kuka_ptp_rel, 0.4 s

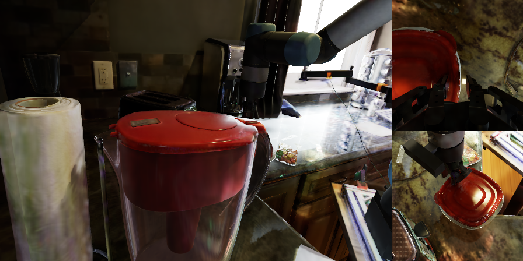R joints -213 -87 126 -129 -90 -38, 430 -116 109, 0 0 -100, 10 -100 0, 28. Camera 358 587 370, 30 -88 -37, -94 -34 6

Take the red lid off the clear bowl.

PTP_REL {A1 0.00, A2 -0.07, A3 -0.13, A4 0.19, A5 0.02, A6 0.01}
GRIP(0.0)
